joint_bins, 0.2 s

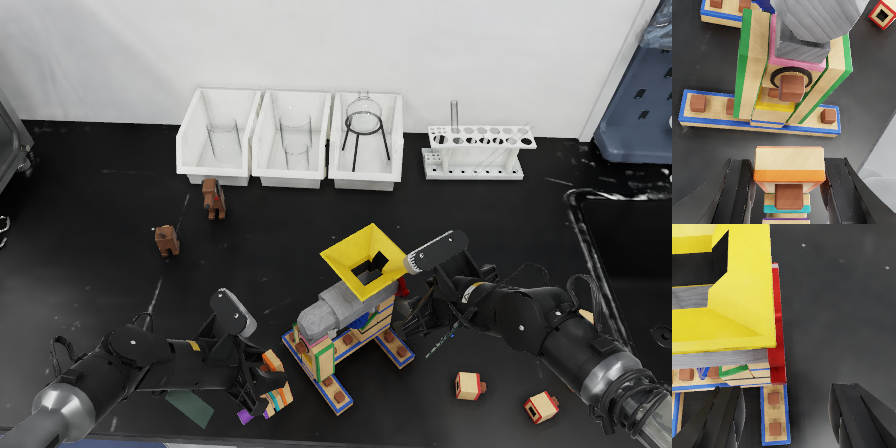R joints 26 93 -67 19 29 -23, 372 -75 178, 55 41 -72, 61 -79 2, 39. L joints -7 84 -41 -60 43 79, 283 134 113, 32 -63 -70, -75 -62 22, 31. Camera -1 24 766, 65 3 -76, 5 -100 0

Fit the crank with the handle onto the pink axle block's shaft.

128 128 128 128 128 128 102 126 130 126 129 128 127 1
